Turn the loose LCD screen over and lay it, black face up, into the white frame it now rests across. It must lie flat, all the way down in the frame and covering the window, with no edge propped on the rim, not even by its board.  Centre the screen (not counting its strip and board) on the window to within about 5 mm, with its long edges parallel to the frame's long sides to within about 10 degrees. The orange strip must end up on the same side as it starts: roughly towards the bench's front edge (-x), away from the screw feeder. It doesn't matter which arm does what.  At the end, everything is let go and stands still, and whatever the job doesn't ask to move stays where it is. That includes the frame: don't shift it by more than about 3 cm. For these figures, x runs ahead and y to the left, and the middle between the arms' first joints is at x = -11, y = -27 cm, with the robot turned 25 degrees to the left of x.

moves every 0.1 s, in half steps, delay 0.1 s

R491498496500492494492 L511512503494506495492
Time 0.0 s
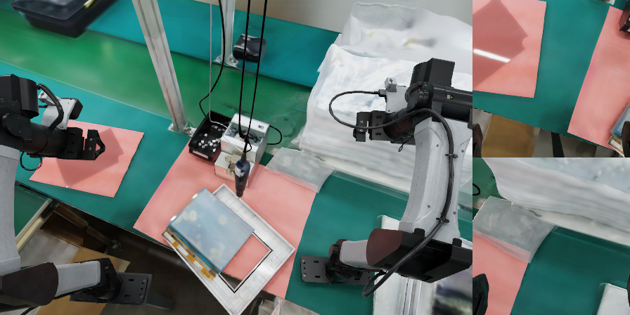C558 R587640351502590544600502492098 L406639343505589545600498493098

R480498495501484487492 L521526508489510491492
R468496489500474479483 L539546512479518483484
R458494483502466472487 L554562514472526477488
R457492479501462468481 L565570510469532473482
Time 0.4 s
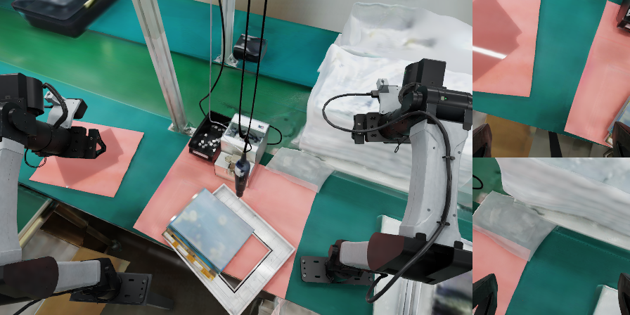C558 R583640351502590544600497500082 L408643345510591539599494490082

R460494478503462466488 L571570507468534470488
R464496477502460464482 L574566504470534469482
R468500476500460465488 L573564502470534467488
R471498477502462464481 L574564497470532467482
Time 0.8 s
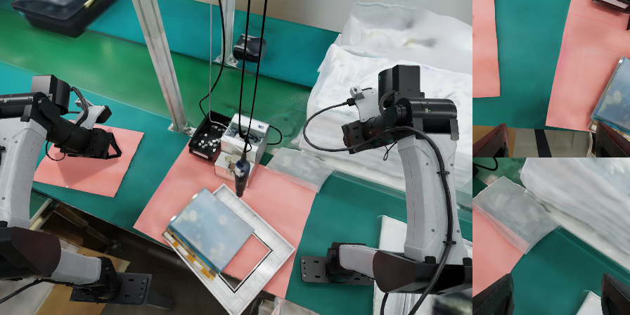C558 R573639347506588547595480525056 L418656348527594519595478477056

R472498477502462464487 L576562495469532465488
R472500475502462462482 L579562492469532465482
R476500476502462462488 L578560490469532463488
R478502475502462462493 L579560485469532463493
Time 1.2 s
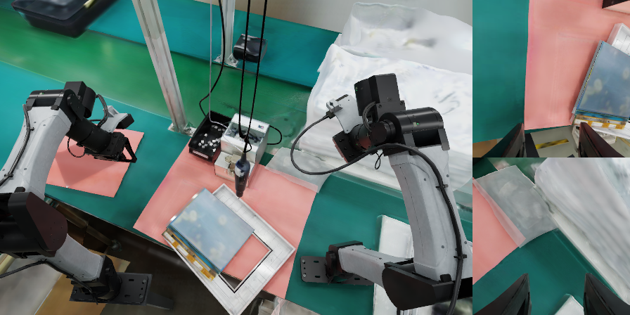C558 R567639344508586550584467543036 L426666350539592502588463469036

R482502474500462463500 L579560484469532463500
R482504474500462463500 L579558479468530461500
R482504474500462463500 L581556477468530461500
R494506481500474471500 L558534477477520469500
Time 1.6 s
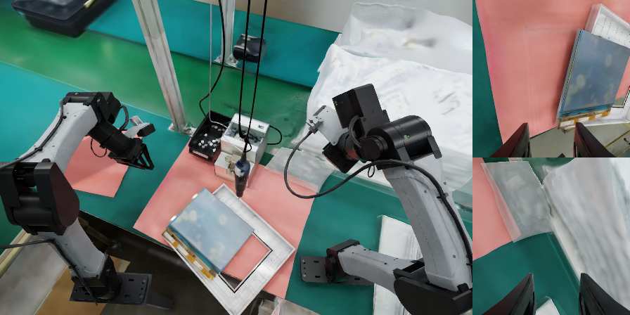C558 R560639340510584554564453561033 L438679350552583479575445463032

R494504481500476471500 L559532473476518467500
R493504481501474468500 L562534470474520466500
R491504484501476475500 L555528474477516471500
R495504483500476473500 L560534468473518470500
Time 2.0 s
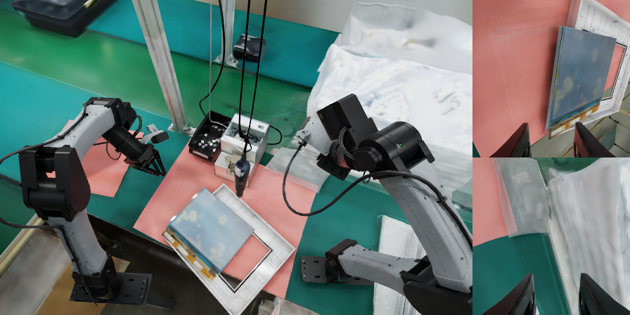C558 R557639338511582556550447568033 L444685348557576468566435462032

R497502484501478475500 L555526467475516470500
R494502485501476475500 L554526470475514470500
R494504485501476475500 L549522469474512474500
R496504487501480475500 L544510471476510476500
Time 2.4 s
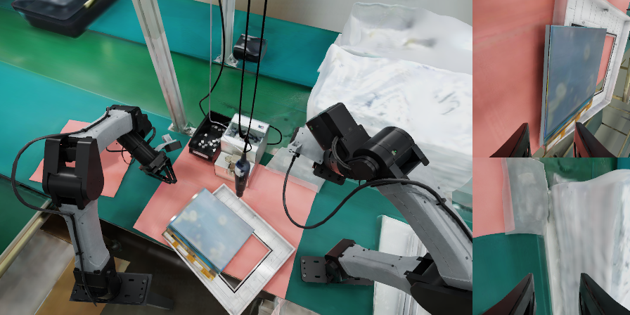C558 R554639336511580559535442573033 L451693346560567456555425463032

R499504488502482477500 L538502472479506479500
R502504491502486479500 L533498476482504480500
R504504493501488481500 L528494482483502484500
R504502493501490483500 L525494480483502484500
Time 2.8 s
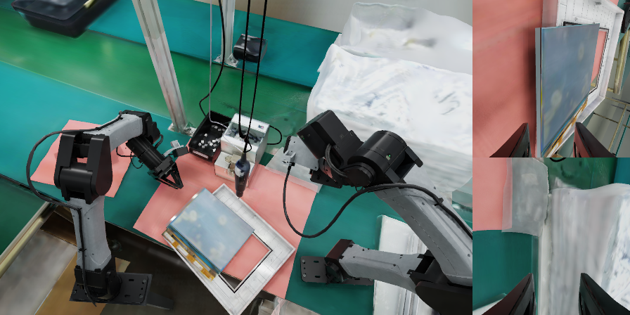C558 R551640335511579560523439576033 L455697344562560450548420464032

R504502493502490485500 L524494481482502487500
R504504493502490485500 L525494480482502487500
R504504493502490485500 L524492483482502487500
R507502494501494487500 L522490483484500488500
